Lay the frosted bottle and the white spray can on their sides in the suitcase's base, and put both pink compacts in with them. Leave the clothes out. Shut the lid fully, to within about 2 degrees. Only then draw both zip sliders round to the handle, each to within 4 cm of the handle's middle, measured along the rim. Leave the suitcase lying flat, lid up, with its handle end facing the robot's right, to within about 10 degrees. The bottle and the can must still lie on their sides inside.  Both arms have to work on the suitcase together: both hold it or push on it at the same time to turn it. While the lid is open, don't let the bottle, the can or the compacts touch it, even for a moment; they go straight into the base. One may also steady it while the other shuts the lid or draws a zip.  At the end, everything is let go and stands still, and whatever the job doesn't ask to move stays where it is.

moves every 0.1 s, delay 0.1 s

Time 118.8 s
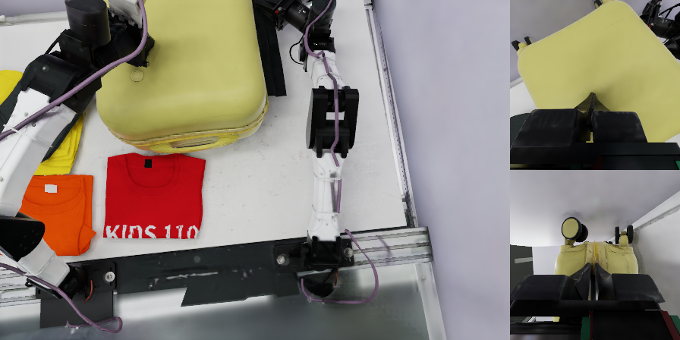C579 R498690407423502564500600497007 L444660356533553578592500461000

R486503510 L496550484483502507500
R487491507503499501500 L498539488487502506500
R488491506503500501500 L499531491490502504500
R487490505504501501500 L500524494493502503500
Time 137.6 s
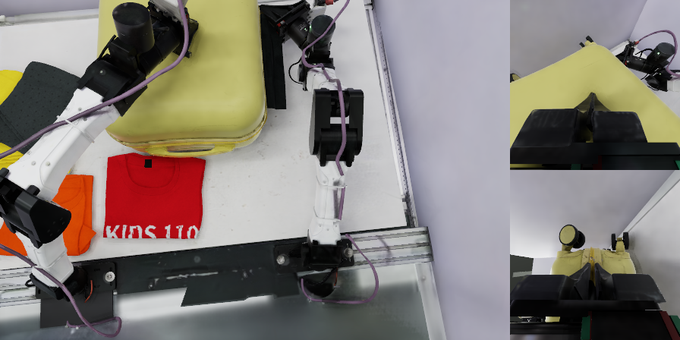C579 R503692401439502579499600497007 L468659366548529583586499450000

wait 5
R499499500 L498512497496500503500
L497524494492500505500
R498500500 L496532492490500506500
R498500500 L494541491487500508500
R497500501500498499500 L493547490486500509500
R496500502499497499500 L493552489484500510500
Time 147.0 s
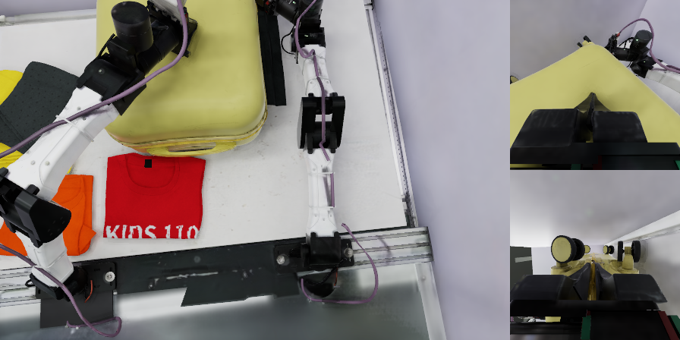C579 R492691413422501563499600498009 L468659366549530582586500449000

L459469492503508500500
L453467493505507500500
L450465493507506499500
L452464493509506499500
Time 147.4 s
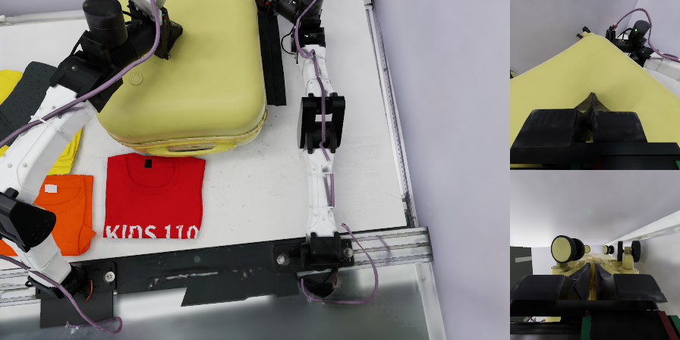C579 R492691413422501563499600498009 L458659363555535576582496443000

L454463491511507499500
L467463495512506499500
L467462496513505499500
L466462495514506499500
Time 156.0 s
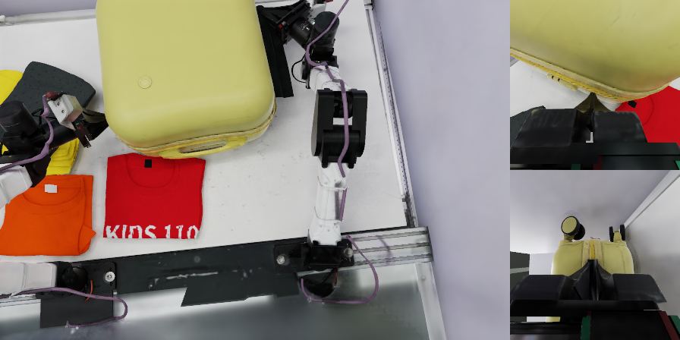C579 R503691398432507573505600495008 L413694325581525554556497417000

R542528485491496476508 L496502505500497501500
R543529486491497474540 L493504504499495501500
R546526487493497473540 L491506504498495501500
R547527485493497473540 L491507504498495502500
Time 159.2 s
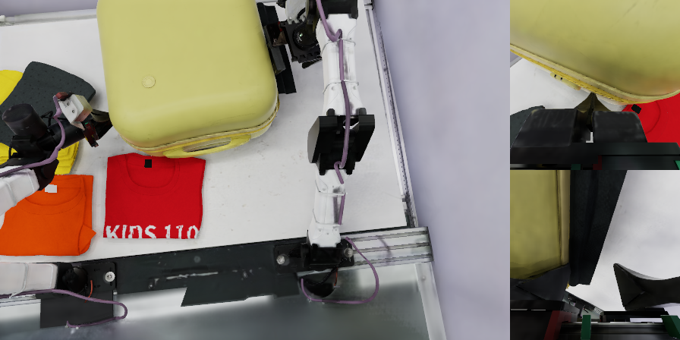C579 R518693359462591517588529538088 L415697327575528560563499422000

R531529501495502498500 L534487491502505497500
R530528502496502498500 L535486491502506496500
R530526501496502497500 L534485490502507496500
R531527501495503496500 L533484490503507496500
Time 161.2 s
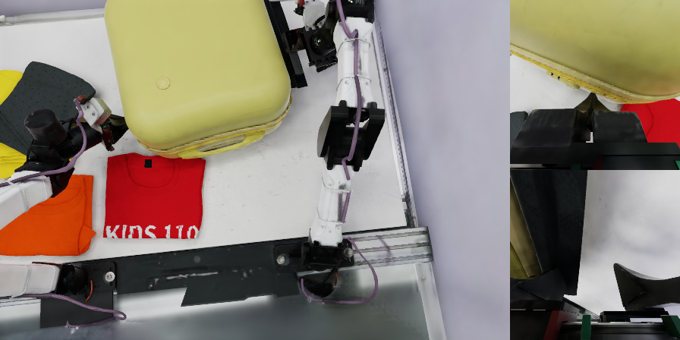C579 R530703361462591516587530539088 L424699325573531561565497424000

R496490501 L511482498506505496500
R497491501 L506483500506504497500
R498491501 L503484502506502498500
R498492499 L502487503505502499500
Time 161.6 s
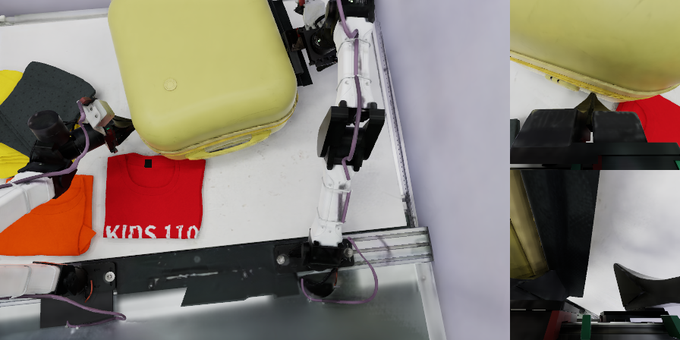C579 R530702361462591516587529539088 L427697323577528558561496421000

R498494498 L500491504504500500500
R499494498 L499495505503499500500
R499494498 L498498505
R499494499 L498498505
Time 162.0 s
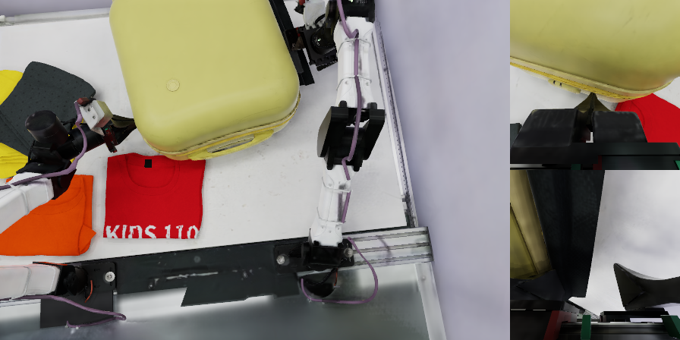C579 R530702361462591517587529539088 L428694323578525557559497419000

R499495499 L497499505
R499495499 L497499505
R499496499 L497499505
R498498499 L497499505
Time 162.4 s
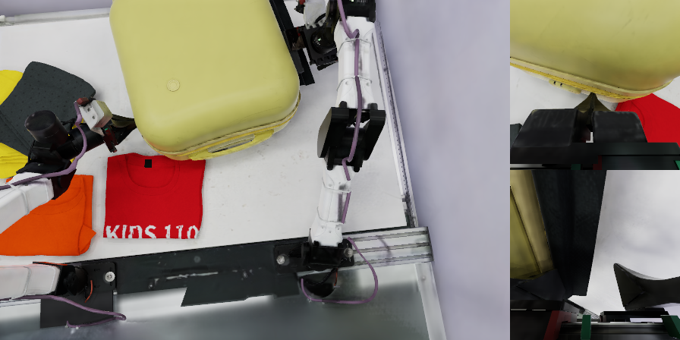C579 R530701361463591517588528539088 L428694323579525557559497419000

R498500499 L497500505
R498501499 L497500505
L497500505
R498501499 L497500505
R498501499 L497500505
R498501499 L497500505
L497500505
L497500505
L497500505
L497500505
R499501501501498501500 L497500505
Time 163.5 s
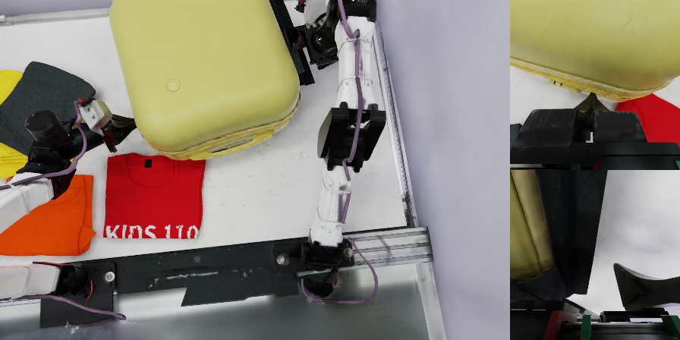C579 R530701361462591518587528539088 L428694323579525557559497419000

R500501503502496501500 L497500505
R502501503502495501500 L497499505
R503501504502495501500 L497500505
R505502498499497500500 L497500505
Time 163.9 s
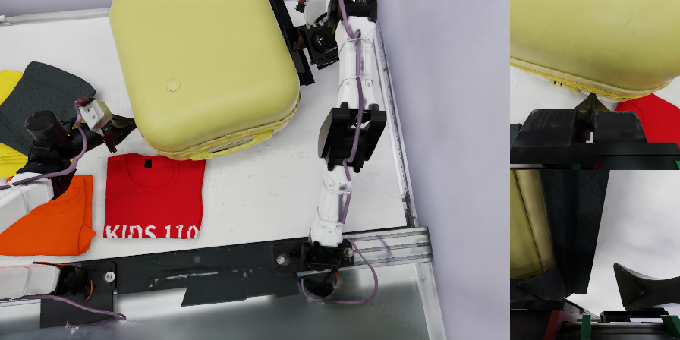C579 R530700361461590518586529541088 L428694323579525557559497419000

R507504491496498498500 L497500505
R509508482491501496500 L497500505
R512508474488502495500 L497500505
R515507464484507494500 L497500505
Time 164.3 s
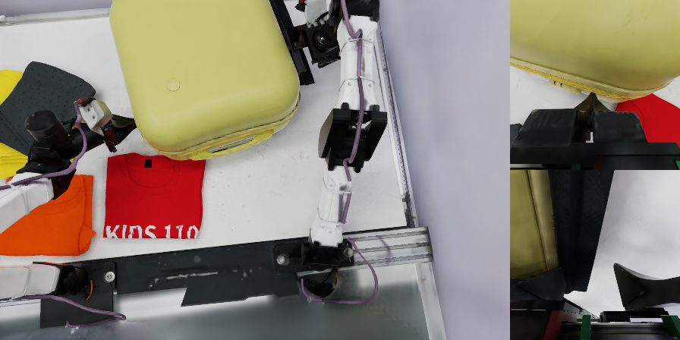C579 R530699360460590517586530542088 L428694323579525557559497419000

R517504459483510494500 L497500505
R517503459481514493500 L497500505
R516503458478517493500 L497500505
R513506464483519494500 L497501504
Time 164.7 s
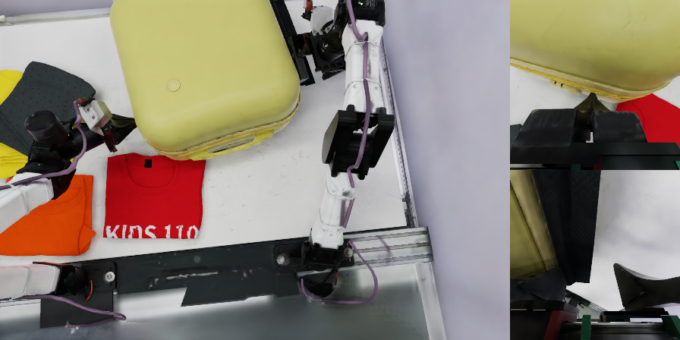C579 R533699353462592512589532532088 L428694323579524557559497419000

R511510466487521495500 L497501504
R509509463490523496500 L497501504
R507508465492524496500 L497501504
R505508467493525497500 L497502504
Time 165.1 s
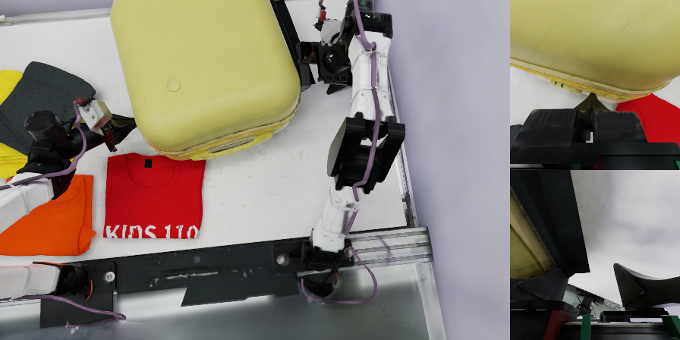C579 R535699345465593513594534511088 L428694323579524557559498419000

R503509468492527497500 L497502504
R500510467492528498500 L497502504
R497510466491529499500 L497502504
R494511464490529500500 L497502504
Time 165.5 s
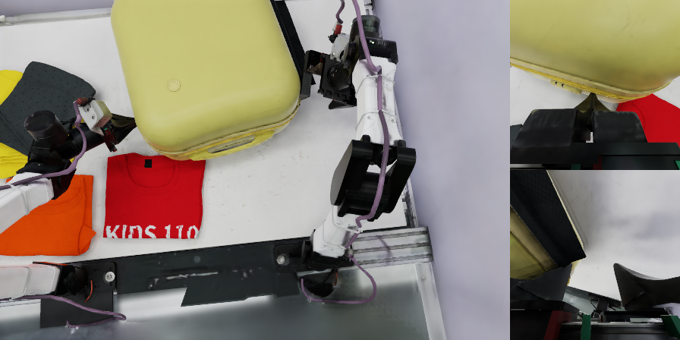C579 R536698338470593523593533487088 L428693323579524557559498419000

R490511462488529501500 L497502503
R486512462488529502500 L497503503
R482512461488529503500 L498503502
R478512461488528504500 L499503501
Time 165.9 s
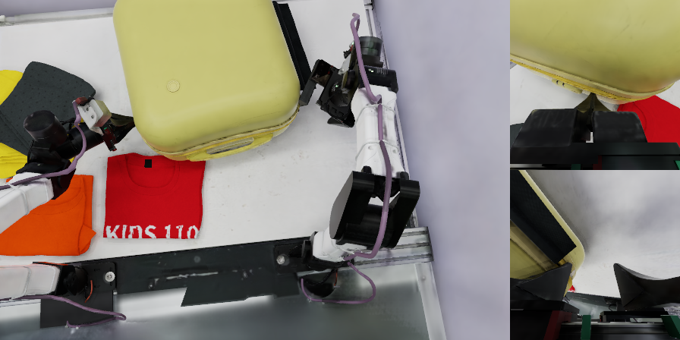C579 R537698331478592531585534460088 L428693324578524558560499420000

R474512462488527504500 L500503501
R470512463488525504500 L500503500
R467512464489523504500 L501503499
R463512465489521505500 L502503499
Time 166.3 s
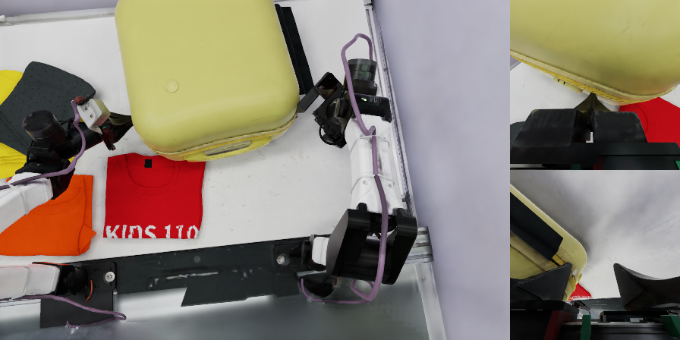C579 R535697323489592536568534435088 L427693324577524560562499421000

R461512466489520506500 L504503498
R458512468490519507500 L506503496498503501500
R455512470490518508500 L508503495498504500500
R449512472491516509500 L509503494498505500500
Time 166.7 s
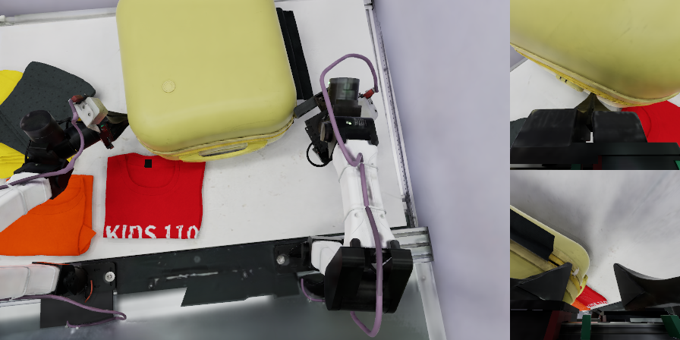C579 R532697317501592538547534418088 L425693326574524562564500423000

R444513473491515509500 L511503493498506500500
R438513475492509510500 L514503491498507500500
R433513478492504510500 L516503489497508499500
R431513484493496509500 L519504487496510498500
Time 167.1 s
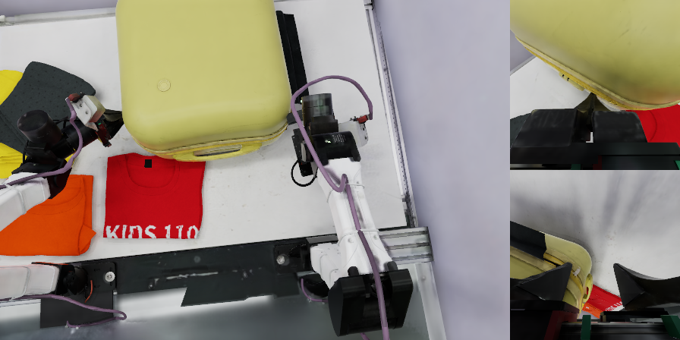C579 R526697310509593536523533409088 L422693328571525566568502427000

R430513488494490508500 L523504484496512498500
R430513490495483508500 L528504481495514497500
R432512492496479508500 L533504477494517496500
R435512494496477508500 L538504474494520495500
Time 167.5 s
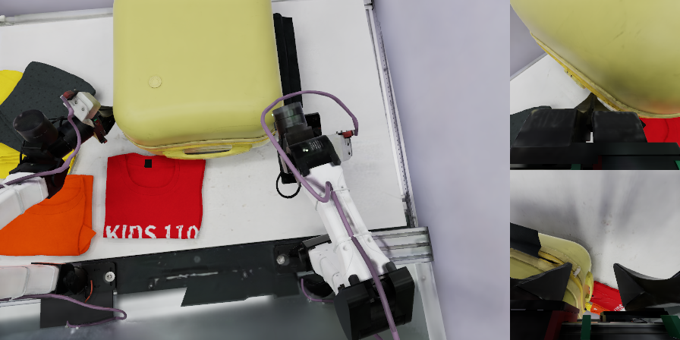C579 R518697306513593534513532406088 L417693331563525573574507433000

R436511496496475508500 L542504471493522494500
R436510497496474509500 L545504469492524494500
R437509499497474509500 L548504468492525493500
R437509500497473509500 L550504466492526493500
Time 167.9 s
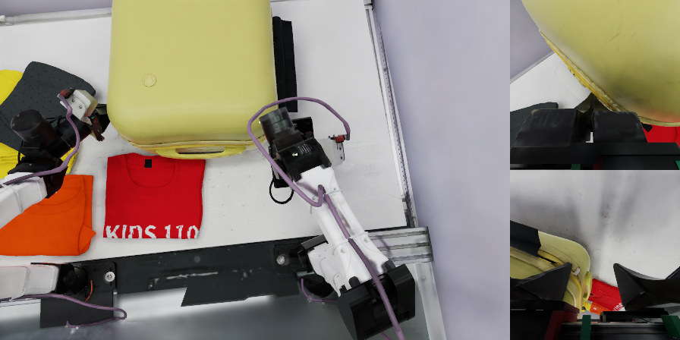C579 R514697303513593533513532406088 L414693333559525577577509437000

R438509501498473509500 L552504465491527492500
R437509502498473510500 L553505464491528492500
R437509502498473510500 L555505463491529491500
R436509503498473510500 L556504462491529491500
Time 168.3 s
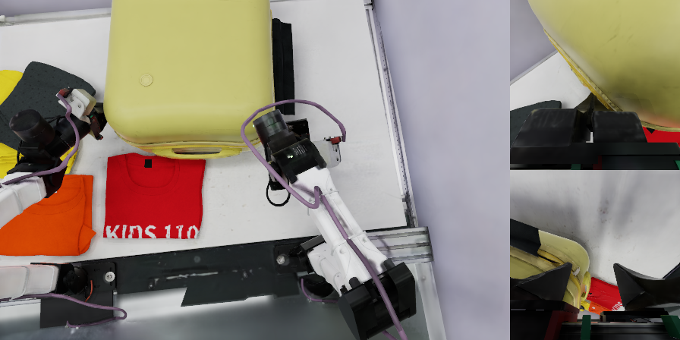C579 R512697302513594533514531406088 L412693334557525578579510439000

R437509504498473510500 L557505462491530491500
R439509505498474510500 L559505461490530491500
R441509506499474510500 L560505460490531491500
R442509507499474510500 L561505460490531490500
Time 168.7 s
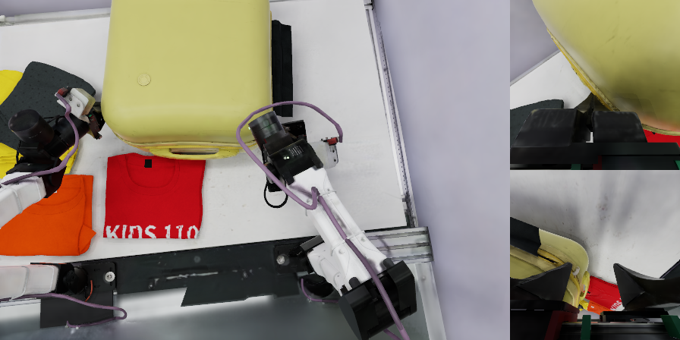C579 R511697301513594532515530406087 L411693334555525580580511441000

R442510507499474510500 L561505460490532490500
R443509507499474510500 L561505460490532490500
R443509507499474510500 L561505460490532490500
R442509507499474510500 L561505460490532490500
R443509507499474510500 L561505460490532490500
R442509507499474510500 L561505460490532490500
R442509507499474510500 L561505460490532490500
R443509507499474510500 L561505460490532490500
R443509507499474510500 L561505460490532490500
R500500500500500500500 L561505459490532490500
L561505460490532490500
R503502501 L561505460490532490500
R500504502498497499500 L559505461490530490500
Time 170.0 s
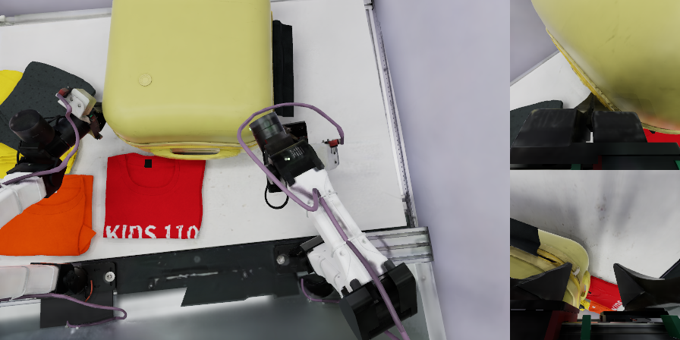C579 R512696300513594532513530406088 L412693334557525578579511439000

R497506505499495499500 L553505463490528491500
R493508506499494499500 L547505466490525492500
R492508506498494499500 L545506467490525492500
R492508506498494499500 L544506467490524492500
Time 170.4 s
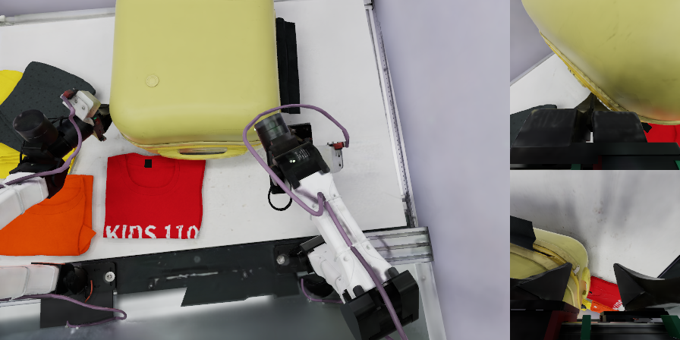C579 R513695300514594532510531405088 L415693332561525576576510436000

R492508506498494499500 L544505467490524492500
R492508506499494499500 L544505467490524492500
R492508506499494499500 L544506467490524492500
R492508506498494499500 L544506467490524492500
R492508506498494499500 L544506467490524492500
R498513506498487499500 L535507473490527492500
R504519506498479500500 L527508478489529492500
R508522505498472500500 L518507487489529492500
R509522503498468499500 L509507496491525493500
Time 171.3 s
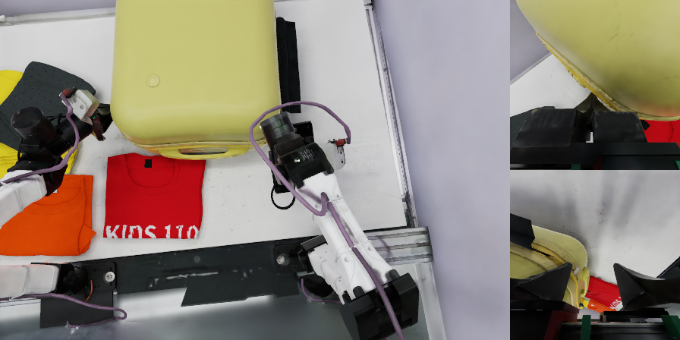C579 R514697300509594533517531406088 L416693332566525571572507431000

R513519504498467498500 L508506496494518495500
R519516506498467497500 L509508493495512497500
R526512513498468497500 L514513486494508498500
R532510520499469496500 L518516483492505499500
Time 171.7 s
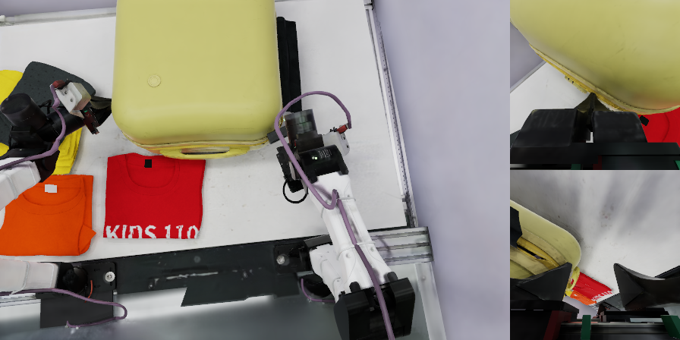C579 R517700301495595532541531414088 L417689334575521562563506422000

R536508526500469495500 L522519480491504499500
R538502533502469495500 L525522476489503499500
R537498538504469496500 L524523475489501500500
R536500536503469496500 L520524477488499500500
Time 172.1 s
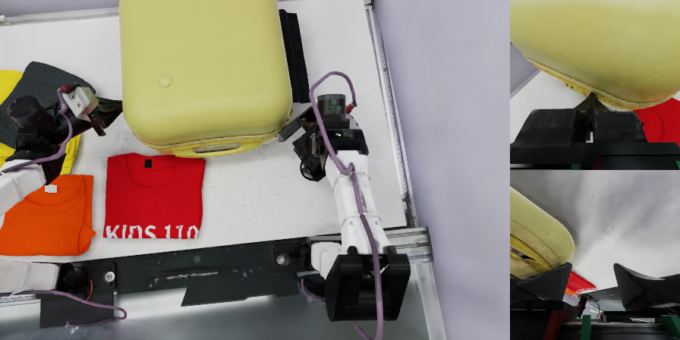C579 R525703306485595526562529427088 L424687331579518558558508419000

R526501526502476496500 L511526482487498501500
R521502522502479497500 L507528485486496501500
R517502518501482497500 L504530486486495502500
R518502519500485497500 L504530486486494502500
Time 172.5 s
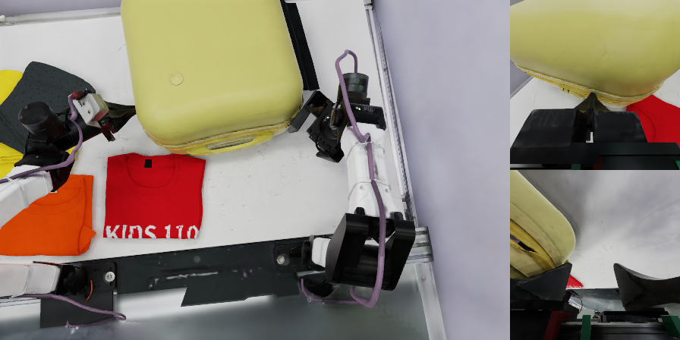C579 R532702314479595524578531445088 L430686328581517556556508418000

R517502519500488498500 L505531485486495502500
R515502518500490498500 L504531486486496502500
R512502516500491498500 L502531487486496502500
R512503517500492498500 L503531486486497502500
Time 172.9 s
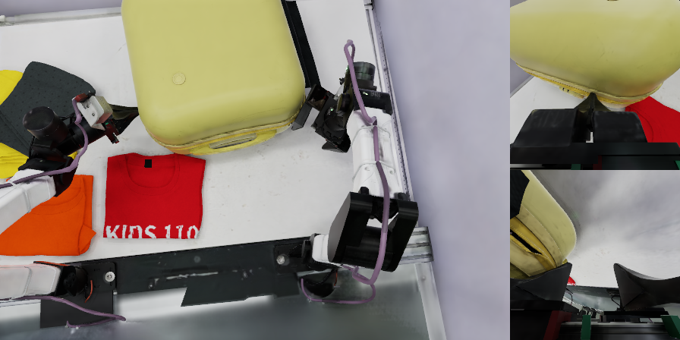C579 R534702317476595521584531457088 L431686327579516559559508419000

R512503516500493498500 L504531486486498502500
R512503517500493498500 L505532485486499502500
R512503515500495498500 L506532485486500502500
R510503512499497498500 L505532485486500502500
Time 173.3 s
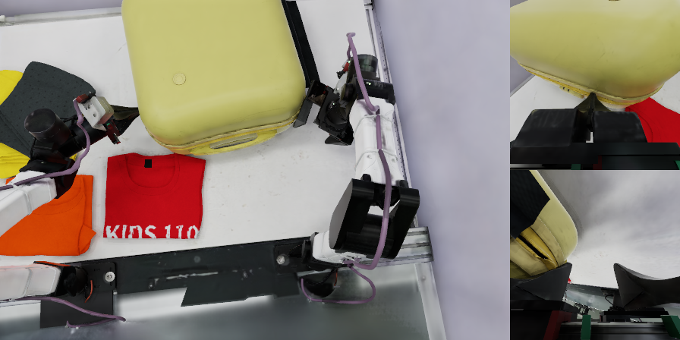C579 R535702320474595519588532465088 L432686327578516561560508421000

R509504509 L504532486486500502500
R508504508 L503532486486500502500
R507504507499502498500 L503532486486500502500
R507504507499503498500 L503532486486500502500
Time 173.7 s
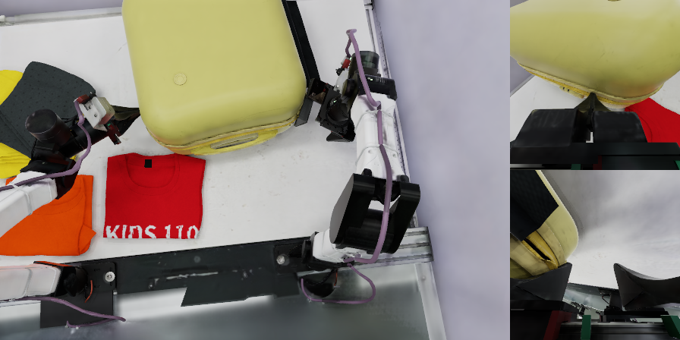C579 R536702321473595518589532468088 L432686327578516561560508421000

R507504507499503498500 L503532486486500502500
R507504507499503498500 L503532486486500502500
R506503505499502498500 L503532486486500502500
R505502502 L503532486485500502500
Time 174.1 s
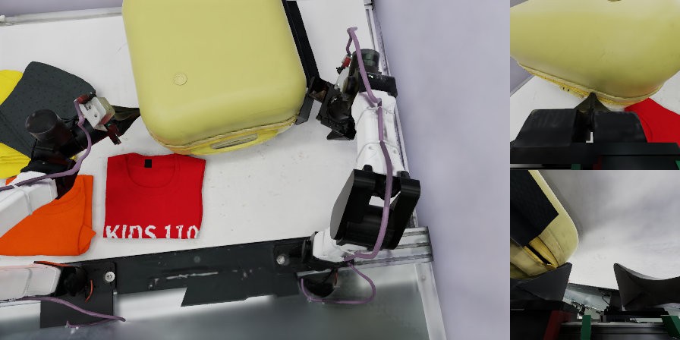C579 R536702322473595518589532468088 L432686327578516561560508421000

R504502500 L502532486486500502500
R504501500 L502532487486500502500
R503501499 L501532487486500502500
R503501499 L501531487486500503500
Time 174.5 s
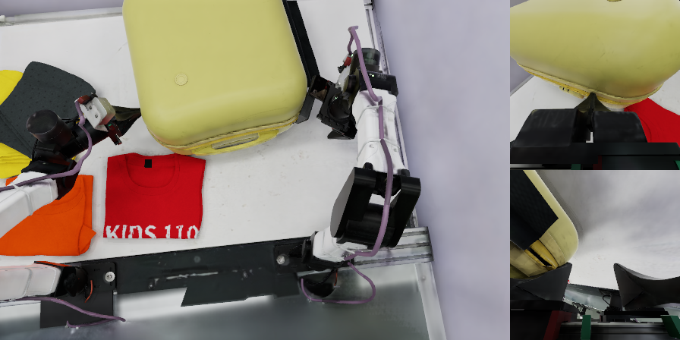C579 R537703323474595518589531467088 L433686326578516561560508421000

R502501499 L500531488486500503500
L500531488486500503500
L499531488486499503500
L499531488486499503500
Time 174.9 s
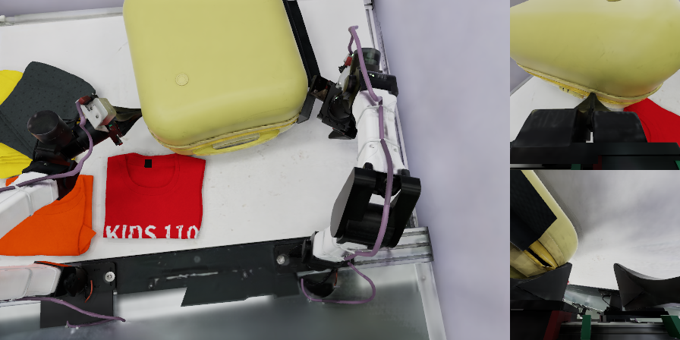C579 R537703323475595518589530466088 L433686326578516560560508420000

L499531489486499503500
L499531489486500503500
L498531489486500503500
L499531489486500503500
L499531489486500502500
R500500500 L500500500500500500500
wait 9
L496509494496500501500
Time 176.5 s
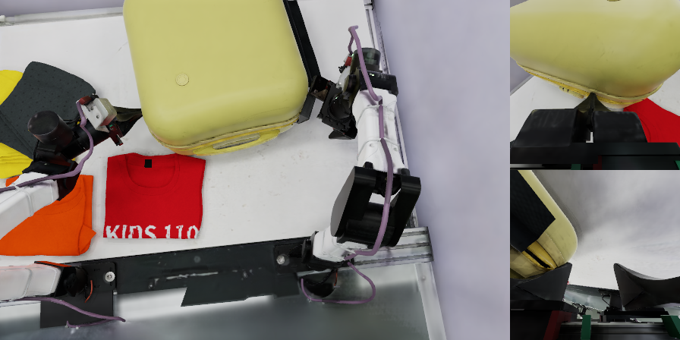C579 R538703323475595518589530466088 L433686326578516561560508421000

L490524483489500502500
L487532477486500503500
L488531479486500503500
L486526490488498503500
L485521498491495503500
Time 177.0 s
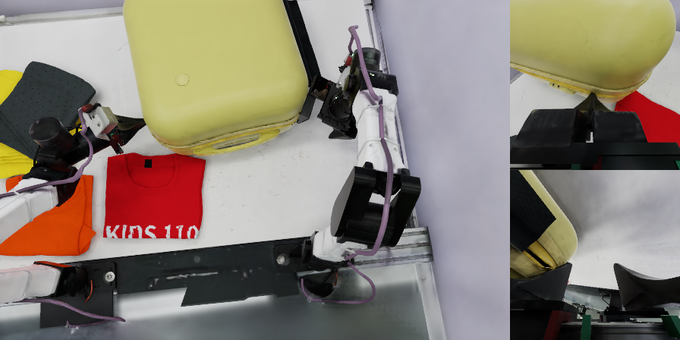C579 R538703323475595518589530466088 L434689321581518556557504418000

L484520499491495503500
L484520499491495503500
L484520499491495503500
L486519500492495503500
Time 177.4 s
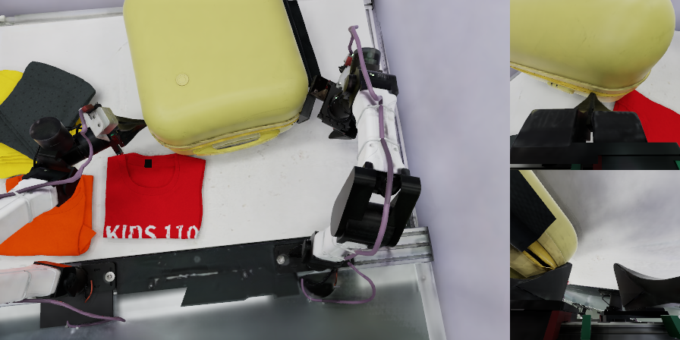C579 R538703323475595518589530466088 L434690320581520555556502417000

L488514502494495503500
L490508504497496502500
L493504505500496502500
L495501505501497501500
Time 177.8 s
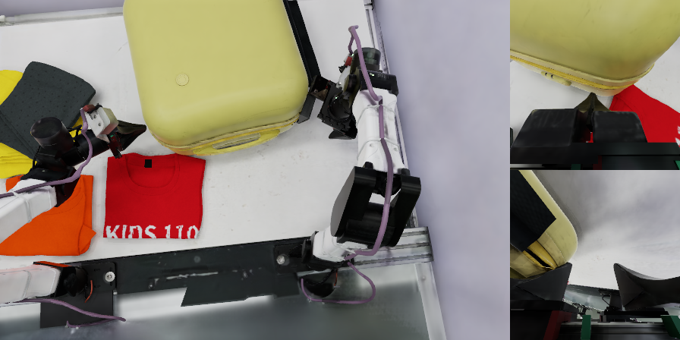C579 R538703323475595518589530466088 L432694319580525555558497418000

L498500505
L499500503
L499499503
L500499502
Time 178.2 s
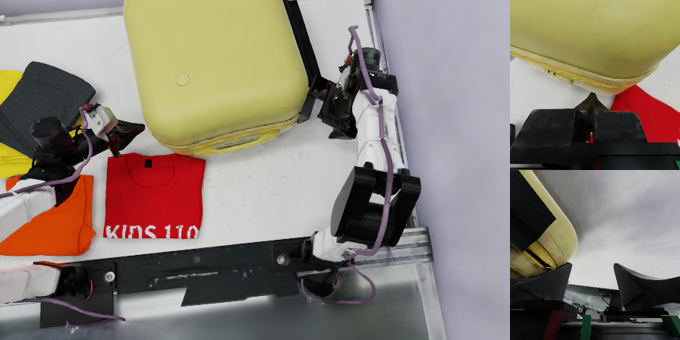C579 R538703323475595518589530466088 L431694319578525557559497420000

hold
hold
hold
hold
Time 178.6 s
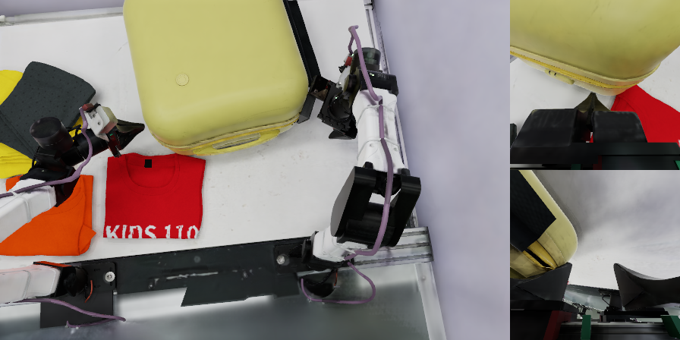C579 R538703323475595518589530466088 L431694320578525557560498420000

hold
hold
hold
R501498499500503500500
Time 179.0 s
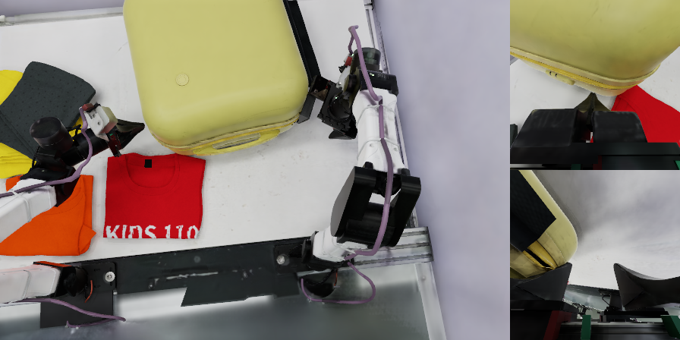C579 R538703323475595518589530466088 L431694320578525557560498420000

R504494497500510501500
R505493495500513502500
R504493495500512502500
R502494495500508501500
R498496496500505501500
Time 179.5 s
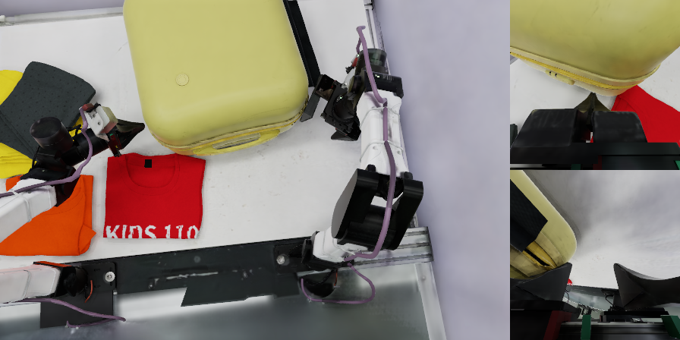C579 R539702323476595519586530459088 L431694320578525557560498420000

R498498496500503501500
R498498496500503501500
R498498496
R498498496
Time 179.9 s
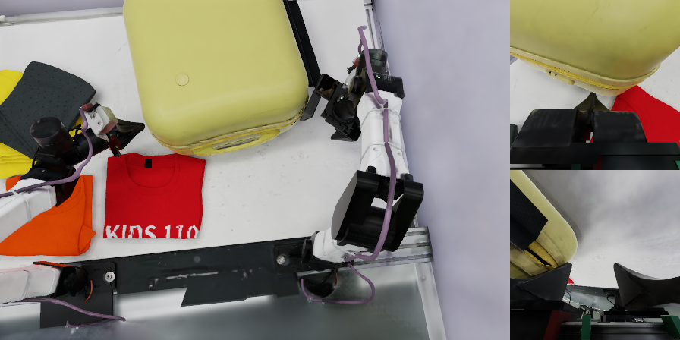C579 R539701322476595520585531458088 L431694320578525557560498420000

R499499497
hold
hold
hold
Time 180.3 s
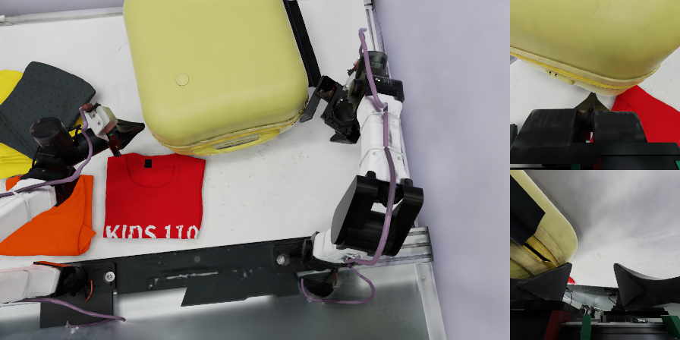C579 R539701321475595520584531456088 L431694320578525557560498420000

R501501502
R501501502
hold
R501501502
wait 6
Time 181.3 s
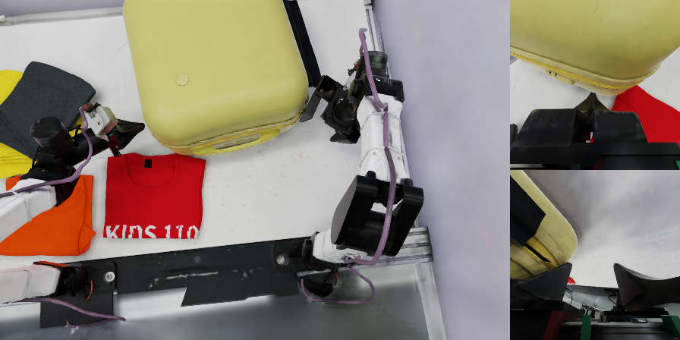C579 R539701322476595521584531456088 L431694320578525557560498420000

hold
R498500500500503500500 L502500502
R496500500500506500500 L505500504
R494500499500508499500 L509499505
R493499497500509499500 L511497506
R492497496501509498500 L512493507
R492495496501510498500 L512492508
